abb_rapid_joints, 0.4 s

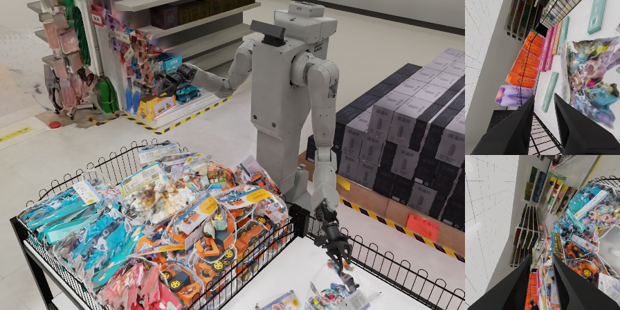R joints 22 -36 -33 139 -128 -13 -42, 469 -381 616, 97 17 -17, -10 -36 -93, 35. L joints 0 9 32 -90 -54 32 10, 516 689 279, 55 77 -34, 21 -52 -83, 34. Camera 1569 1067 1482, -62 -55 -56, -67 75 0
T_ROB_R: MoveAbsJ [21.8,-36.1,-33.3,139.0,-128.2,-13.3,-42.1], vmax, fine, tool0;
T_ROB_R: g_MoveTo 35.2;
T_ROB_L: MoveAbsJ [-0.3,8.7,31.9,-89.9,-53.8,31.7,10.1], vmax, fine, tool0;
T_ROB_L: g_MoveTo 34.3;

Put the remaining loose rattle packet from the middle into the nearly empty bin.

T_ROB_R: g_MoveTo 36.0;
T_ROB_L: MoveAbsJ [-0.6,9.3,31.4,-91.0,-54.1,32.5,11.8], vmax, fine, tool0;
T_ROB_L: g_MoveTo 35.8;
